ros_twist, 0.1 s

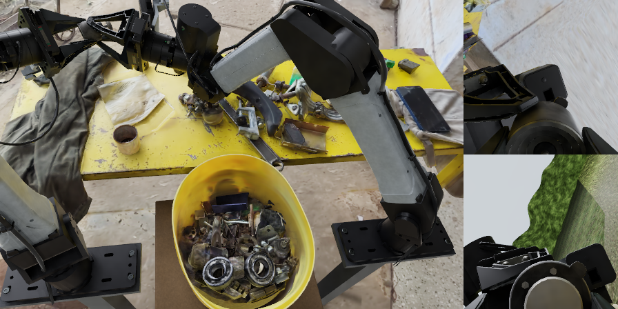R 380 231 190, 25 95 19, 33 10 -94, 51. L 379 259 186, 57 -80 -17, 69 36 62, 38. Camera -174 80 567, 56 -13 -82, -13 -99 6

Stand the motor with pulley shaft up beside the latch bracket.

right_twist: {linear: {x: 0.000, y: 0.000, z: 0.000}, angular: {x: 0.00, y: 0.00, z: 0.00}}
right_gripper: {position: 0.052}
left_twist: {linear: {x: 0.000, y: 0.000, z: 0.000}, angular: {x: 0.00, y: 0.00, z: 0.00}}
left_gripper: {position: 0.000}
